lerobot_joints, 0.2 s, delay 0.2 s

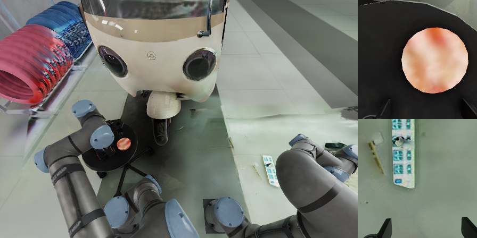R joints -146 -103 -110 -57 90 -51, 179 -759 254, 0 0 -100, -10 -100 0, 88. L joints -50 -57 -121 -92 90 108, 287 318 423, 0 1 -100, -93 -38 0, 88. Camera -76 -34 1124, 62 0 -79, -1 -100 -1
{"right_j1.pos": -146.4, "right_j2.pos": -102.7, "right_j3.pos": -110.0, "right_j4.pos": -57.3, "right_j5.pos": 90.2, "right_j6.pos": -51.3, "right_grip.pos": 100, "left_j1.pos": -49.7, "left_j2.pos": -57.2, "left_j3.pos": -120.5, "left_j4.pos": -91.8, "left_j5.pos": 90.3, "left_j6.pos": 107.5, "left_grip.pos": 100}

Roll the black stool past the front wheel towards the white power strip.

{"right_j1.pos": -146.4, "right_j2.pos": -102.7, "right_j3.pos": -110.0, "right_j4.pos": -57.3, "right_j5.pos": 90.2, "right_j6.pos": -51.3, "right_grip.pos": 100, "left_j1.pos": -67.9, "left_j2.pos": -55.2, "left_j3.pos": -121.5, "left_j4.pos": -93.3, "left_j5.pos": 90.3, "left_j6.pos": 89.5, "left_grip.pos": 100}
